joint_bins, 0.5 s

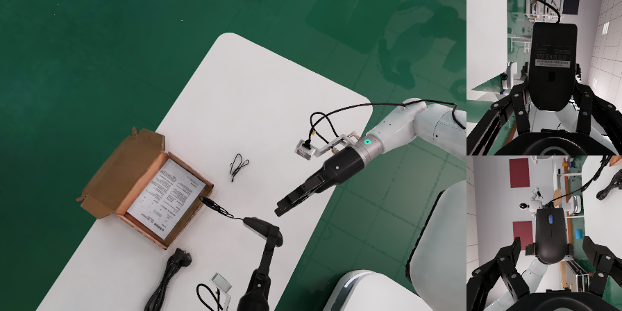R joints 56 -52 -48 28 -16 -89 49, 407 -58 276, 39 92 -2, -4 0 -100, 87. L joints -57 53 46 -44 27 78 -60, 388 -11 274, 28 -96 -4, 8 -1 100, 59. Camera 416 120 1191, 16 -24 -96, -83 -55 0

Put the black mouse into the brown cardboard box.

131 117 127 137 125 146 126 217 128 128 128 128 128 128 128 43
